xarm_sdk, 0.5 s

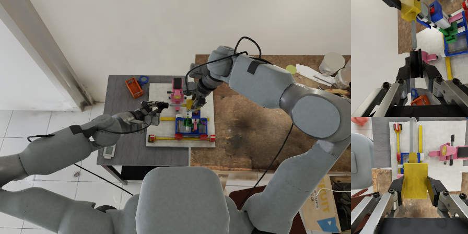R 471 -51 277, 3 23 -97, 100 -3 3, 37. L 467 74 271, 61 -53 -58, -69 -1 -72, 19. Camera -7 4 1229, 40 2 -91, 1 -100 -1
right.set_servo_cartesian([470.8, -50.9, 277.2, 178.4, -13.6, 88.6])
right.set_gripper_position(312)
left.set_servo_cartesian([467.5, 74.4, 271.0, -129.1, -22.0, -114.2])
left.set_gripper_position(160)

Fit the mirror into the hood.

right.set_servo_cartesian([471.2, -52.2, 277.1, 178.4, -13.5, 88.6])
right.set_gripper_position(0)
left.set_servo_cartesian([466.2, 60.4, 271.6, -129.1, -22.0, -114.2])
left.set_gripper_position(0)
